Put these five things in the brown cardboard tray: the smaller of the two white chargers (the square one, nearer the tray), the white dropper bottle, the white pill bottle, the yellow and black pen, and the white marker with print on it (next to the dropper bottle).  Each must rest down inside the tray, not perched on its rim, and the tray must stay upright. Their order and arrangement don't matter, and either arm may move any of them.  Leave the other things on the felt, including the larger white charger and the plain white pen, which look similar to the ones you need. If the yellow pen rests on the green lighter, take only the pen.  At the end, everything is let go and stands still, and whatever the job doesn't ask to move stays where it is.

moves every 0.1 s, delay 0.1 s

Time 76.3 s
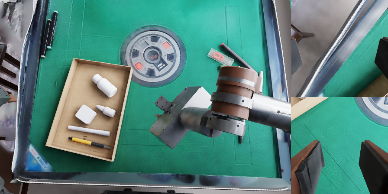C576 R511652276473593525567499574035e606596252 L387666284500596527578483561072e415646215

hold
hold
hold
hold
hold
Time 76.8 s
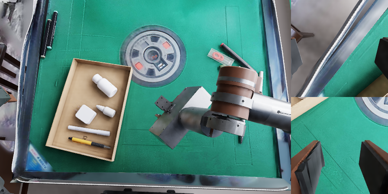C576 R511652276473593525567499574035e606596252 L387666284500596527578483561072e415646215

hold
hold
hold
hold
hold
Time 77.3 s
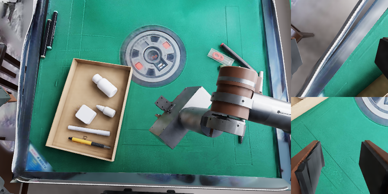C576 R511652277473593525567499574035e606596252 L387666284500596527578483561072e415646215

done
